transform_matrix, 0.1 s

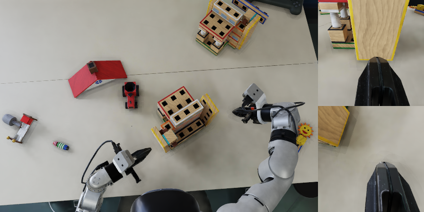R 332 -255 34, 30 63 -72, 66 -68 -32, 0. L 225 34 53, 49 -86 -16, -87 -50 1, 0. Camera 69 12 950, 31 -2 -95, -8 -100 0
right matrix: 0.687 0.663 0.297 0.332 0.383 -0.678 0.628 -0.255 0.617 -0.318 -0.720 0.034; gripper: 0.000
left matrix: 0.082 -0.869 0.489 0.225 -0.132 -0.496 -0.858 0.034 0.988 0.005 -0.155 0.053; gripper: 0.000

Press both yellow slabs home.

right matrix: 0.726 0.625 0.288 0.339 0.245 -0.626 0.741 -0.224 0.643 -0.467 -0.607 0.041
left matrix: 0.081 -0.869 0.488 0.226 -0.132 -0.495 -0.859 0.034 0.988 0.005 -0.154 0.053
